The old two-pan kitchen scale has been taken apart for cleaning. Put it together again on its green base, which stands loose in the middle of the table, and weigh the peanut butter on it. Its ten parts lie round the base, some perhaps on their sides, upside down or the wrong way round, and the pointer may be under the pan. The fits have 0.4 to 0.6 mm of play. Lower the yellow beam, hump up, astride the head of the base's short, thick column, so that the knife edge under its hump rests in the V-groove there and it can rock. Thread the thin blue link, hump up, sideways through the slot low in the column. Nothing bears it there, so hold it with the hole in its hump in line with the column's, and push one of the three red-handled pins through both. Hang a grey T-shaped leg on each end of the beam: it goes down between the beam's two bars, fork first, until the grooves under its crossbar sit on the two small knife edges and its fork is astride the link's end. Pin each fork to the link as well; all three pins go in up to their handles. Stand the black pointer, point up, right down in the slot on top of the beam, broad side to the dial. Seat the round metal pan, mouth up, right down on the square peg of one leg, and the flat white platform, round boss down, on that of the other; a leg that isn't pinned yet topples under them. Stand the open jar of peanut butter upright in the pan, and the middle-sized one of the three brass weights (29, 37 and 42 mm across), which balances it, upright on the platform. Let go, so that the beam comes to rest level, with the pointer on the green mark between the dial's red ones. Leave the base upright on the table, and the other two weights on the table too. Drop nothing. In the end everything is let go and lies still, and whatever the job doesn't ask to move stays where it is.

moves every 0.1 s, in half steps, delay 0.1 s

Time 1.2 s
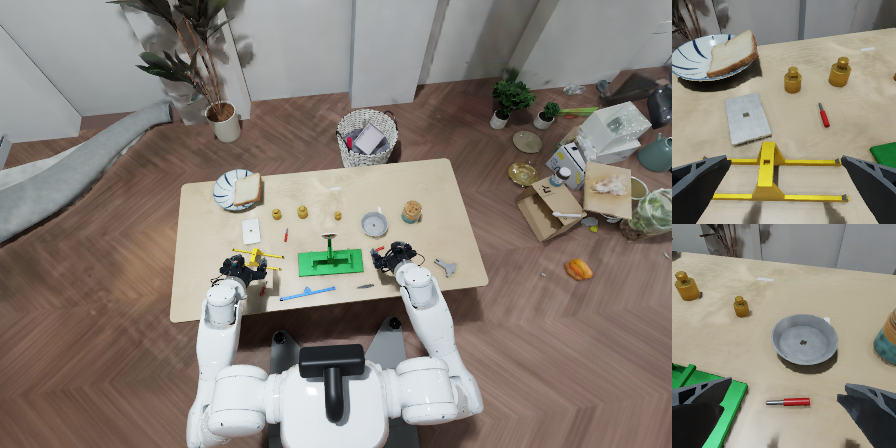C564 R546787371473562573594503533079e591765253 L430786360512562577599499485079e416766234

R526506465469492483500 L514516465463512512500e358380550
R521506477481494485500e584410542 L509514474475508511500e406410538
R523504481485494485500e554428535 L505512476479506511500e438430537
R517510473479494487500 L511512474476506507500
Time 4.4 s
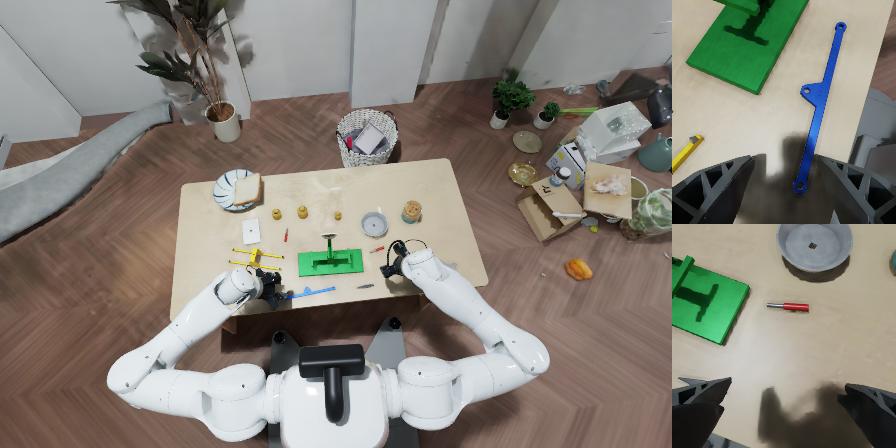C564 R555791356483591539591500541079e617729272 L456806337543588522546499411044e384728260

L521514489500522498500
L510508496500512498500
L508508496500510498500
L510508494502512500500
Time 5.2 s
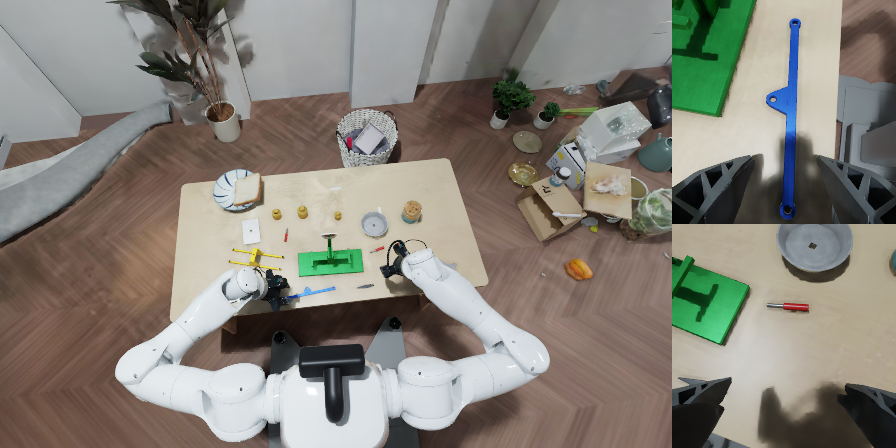C564 R555791356483591539591500541079e617729272 L461810334549587512525500403044e386731264

L506504498
hold
hold
hold
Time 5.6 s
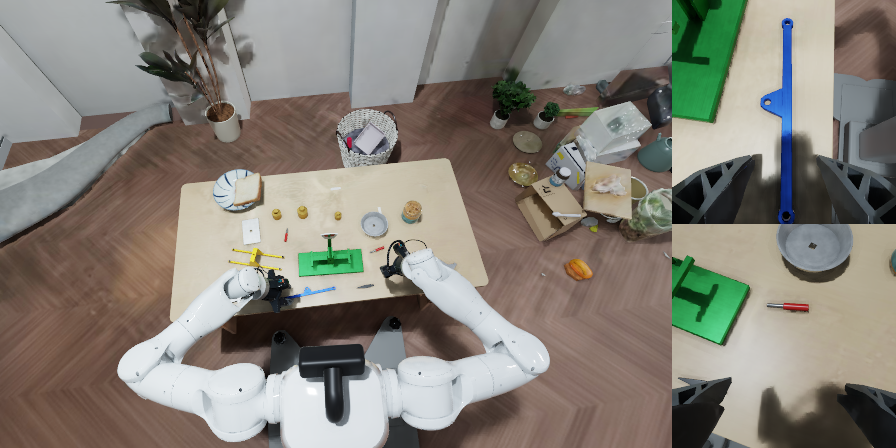C564 R555791356483591539591500541079e617729272 L462811334549587511522500402044e386732265

L508514500502502500486
L514526501502502500486
L514528499498500500492
L510522500
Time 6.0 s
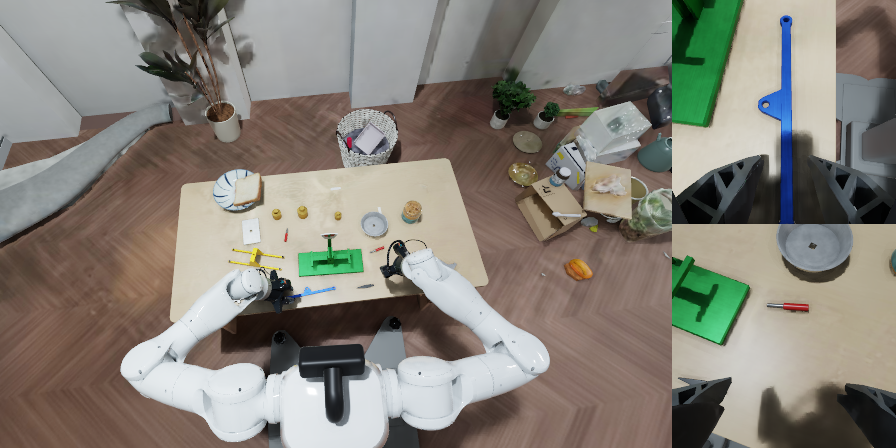C564 R555791356483591539591500541079e617729272 L464814334549587511521500402031e387733265

L504512500
L504510500
L506512502
L508516500
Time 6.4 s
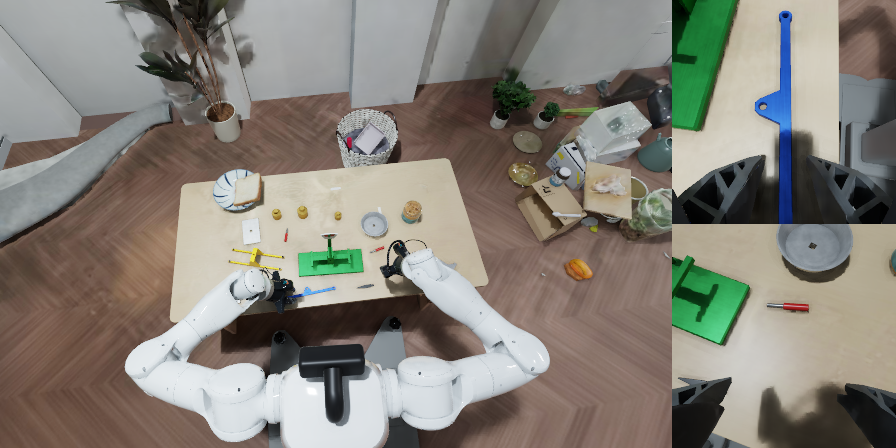C564 R555791356483591539591500541079e617729272 L466816334549587510521500402030e388735267

L506516500
L506514500
L504510500
L502504500502500498470
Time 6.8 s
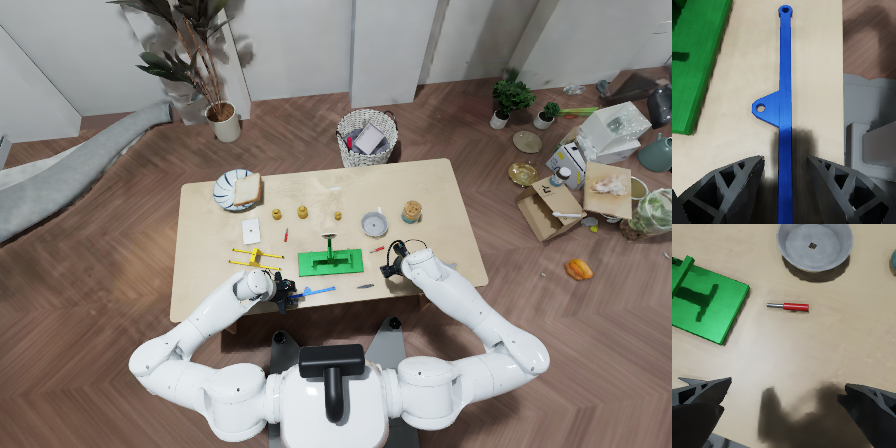C564 R555791356483591539591500541079e617729272 L467819334549587510521500402030e389737267

L500502500502500498470
L498502500500500500485
L498500500500500502491
L498500500500500502491
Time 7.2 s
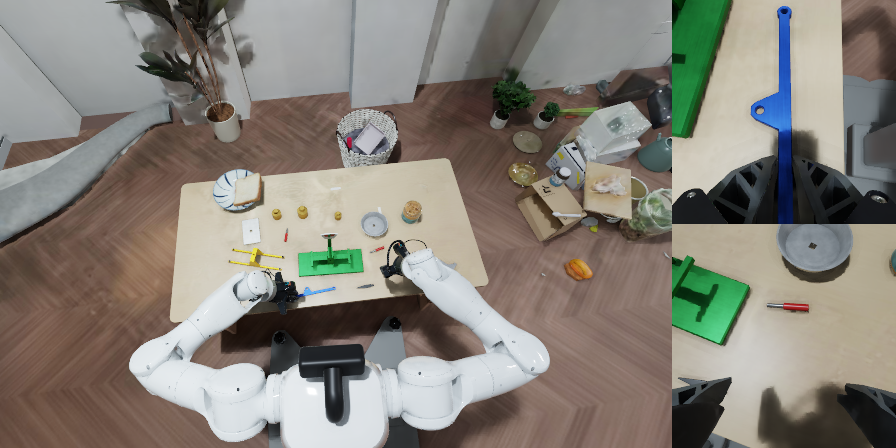C564 R555791356483591539591500541079e617729272 L467819334549586511521500402009e389737267

L500500500500500500491
hold
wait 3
R480486493492488506464 L504470502506502498491
R461472486485474511464 L508440506514504497491
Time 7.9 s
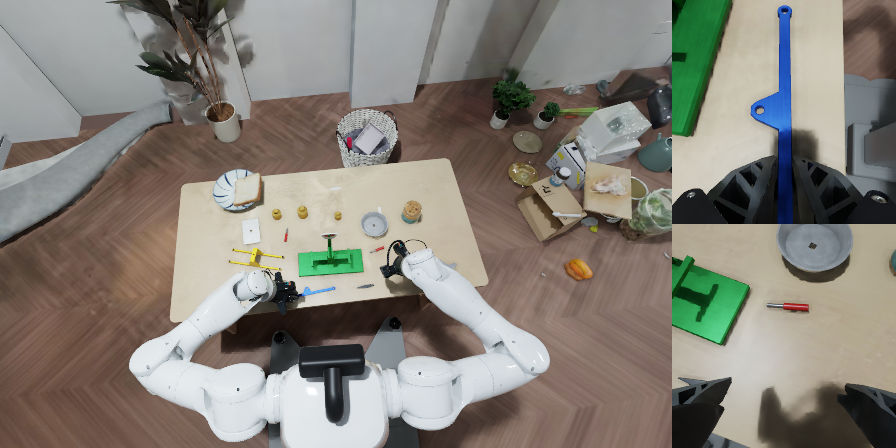C564 R553791355481591537590502543072e617728273 L467818334549586511521501402009e389737267

R480472501494484506479 L506452508512502499491
R484470503496484504500 L510464510520504495491
R463466488487474511500 L513460515532508493491
R462456494487472511500 L515458513536508494491
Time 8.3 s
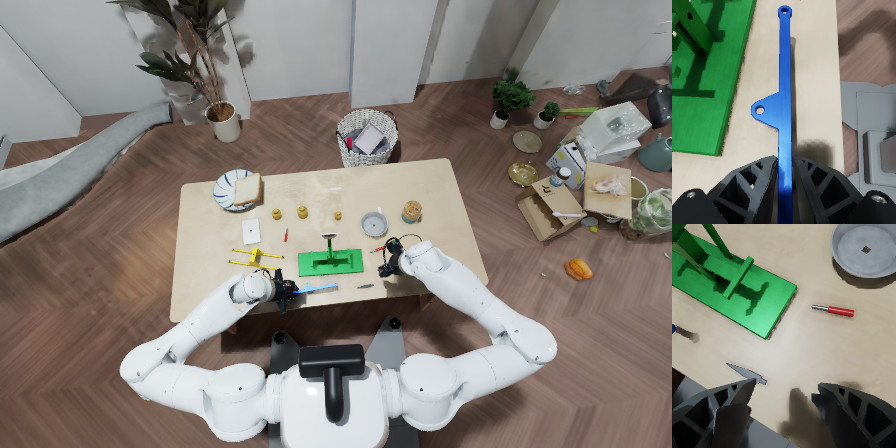C564 R545786351468592524581514557045e618718279 L469809336552582521518514403009e386733264

R464452500489472512500 L517458513536508492491
R458454498487470511500 L518460511534510492491
R458458494488470509500 L517460513534510494491
R458458494490470510500 L517460513536508494491
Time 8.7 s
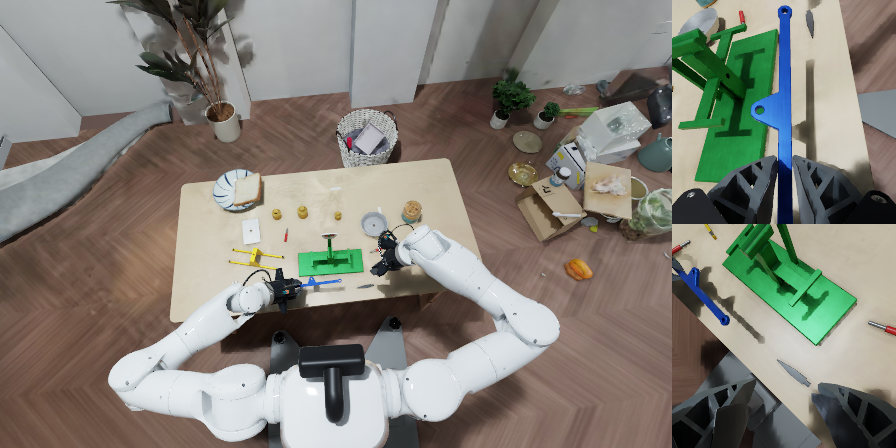C564 R536778348455589505565529570045e615706288 L473800340559571538513539409009e384728258

R456460492487472511500 L518460511536508492491
R454462490485472513500 L518462509534510492491
R452464490485470513500e460460550 L516464511534510494491
R454464490485470511500e454454552 L516462511534508494491
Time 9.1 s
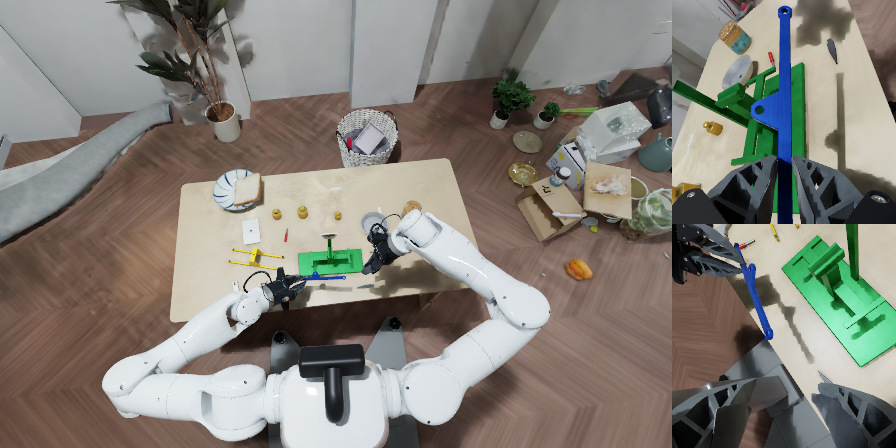C564 R526770345447584484544543579045e609701296 L476792343566555552510562422009e383726255

R458464492488470509500 L518462511534508492491
R476478499494484506500 L514474507526506493491
R494496504 L506486504516504497491
R502502502e492478504 L506488504512504499491
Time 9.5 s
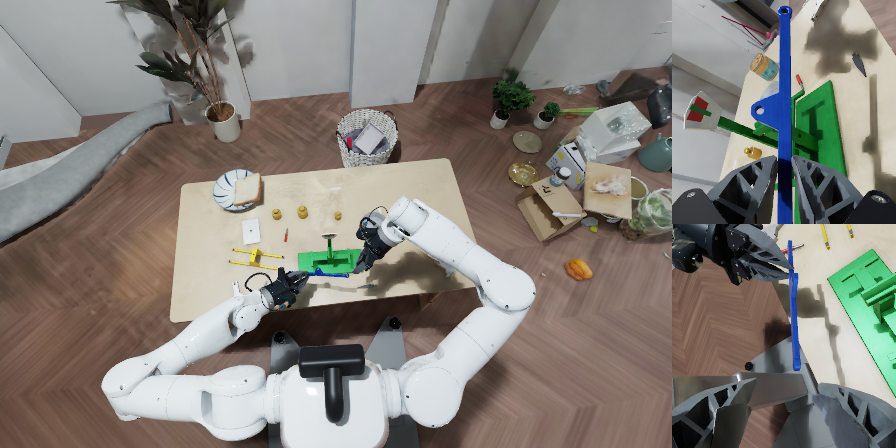C564 R519764343446579470529551581045e602695304 L479785345571540559510577437009e383726254

Re490474504 L506488506512502499491
R504500502 L508486504512502497491
L508488502510504496491
L504494502506502498491
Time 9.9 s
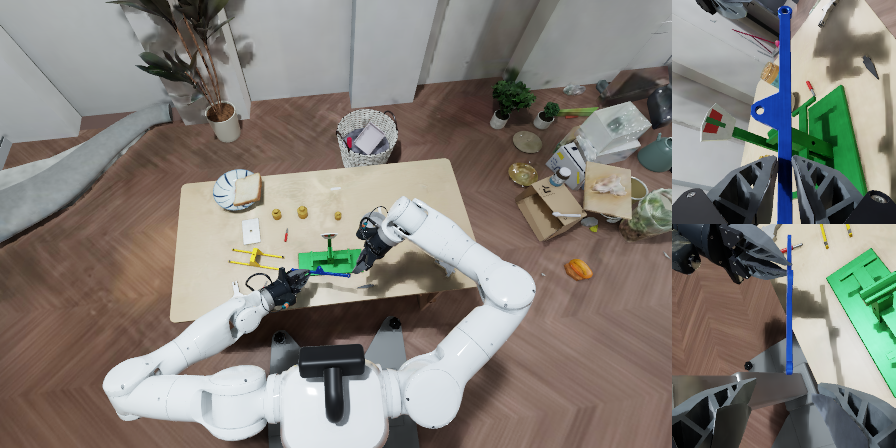C564 R519764343446579470529550581045e601692304 L480782346572533560509582444009e383726254

Re494484502
Re494484502
hold
hold
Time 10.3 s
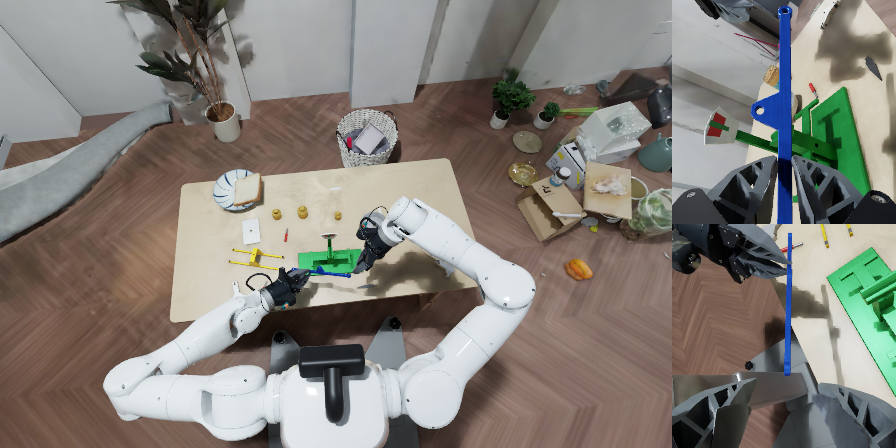C564 R519764343446579470529551581045e601691304 L481782346573532561509583445009e383727254

hold
hold
hold
hold
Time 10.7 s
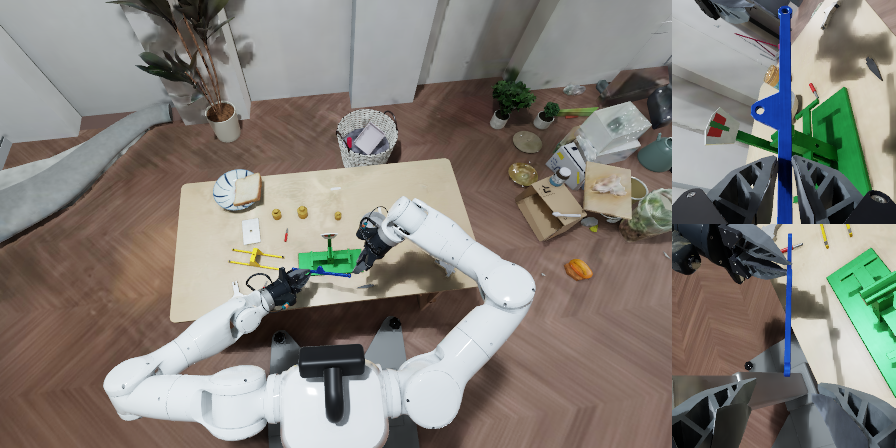C564 R519764343446579470529551581045e600691304 L481782346573532561510583445009e383727254

hold
R488518495500500500483
R478532491500500500483
R483526485498498500491
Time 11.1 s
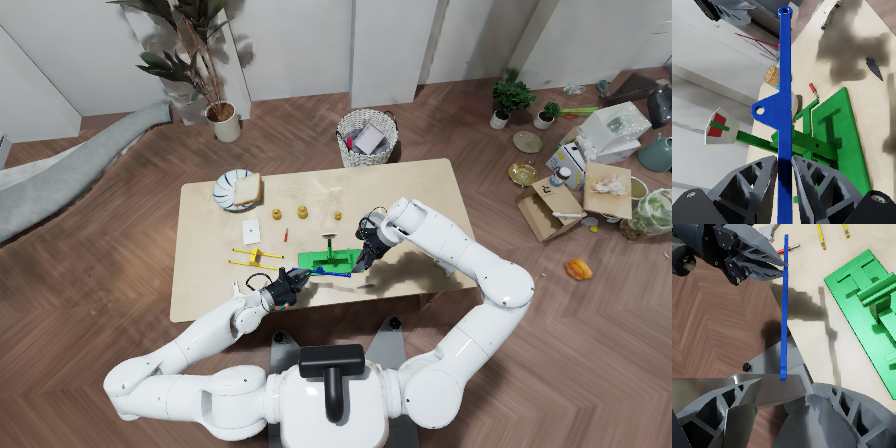C564 R518766343446579471530550581033e600691305 L481782346573532561510583445009e383727254

R485522487
R482522489e485490511
R485522487e483486511
R492518492
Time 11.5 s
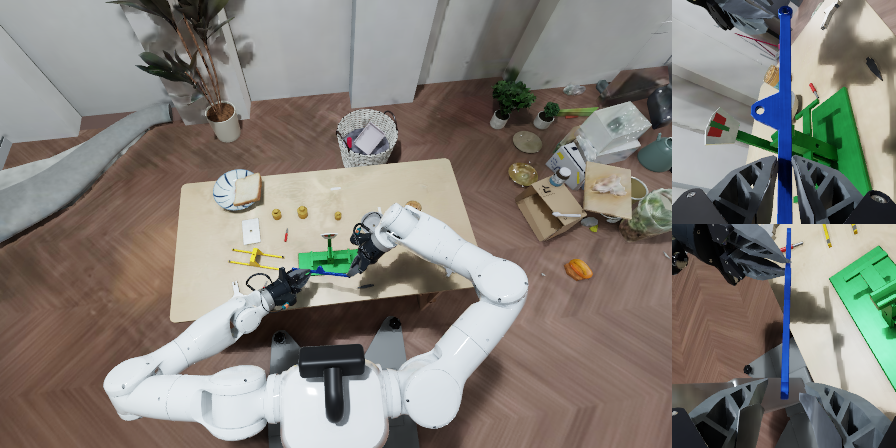C564 R514771341446579470529551581028e598692307 L481782346573532561510583445009e383727254

R492512494
R490512492
R490512492
R490512490
